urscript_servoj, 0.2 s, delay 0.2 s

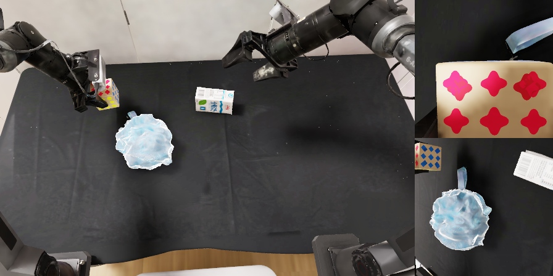R joints 10 104 -87 43 66 -12, 382 -93 241, 13 69 -71, 17 -72 -67, 98. L joints 5 122 -90 -26 62 99, 434 263 98, 8 -37 -93, -99 -16 -3, 56. Camera -6 3 684, 45 -2 -89, -5 -100 0
servoj([0.1790, 1.8128, -1.5157, 0.7556, 1.1468, -0.2081]) # right
rq_move(3) # right
servoj([0.0879, 2.1316, -1.5682, -0.4581, 1.0747, 1.7304]) # left
rq_move(112) # left

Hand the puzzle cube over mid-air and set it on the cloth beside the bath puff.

rq_move(0) # right
servoj([0.1019, 2.1810, -1.4707, -0.4453, 0.9460, 1.7945]) # left
rq_move(216) # left
